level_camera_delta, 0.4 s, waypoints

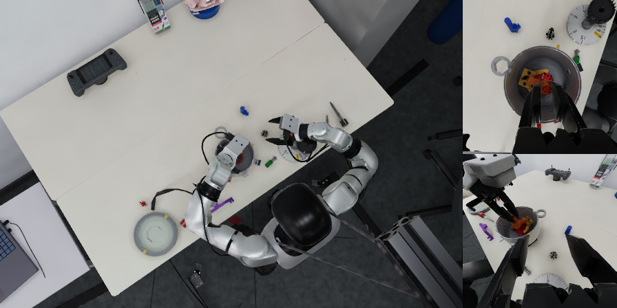R 115 1286 334, -88 45 14, 19 7 98, 56. L 3 1332 262, 31 88 36, 79 -3 -61, 14. Camera 1440, -1 98 20, 100 1 0

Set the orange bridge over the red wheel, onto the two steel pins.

R536497518504538504499 L501501505503501501486
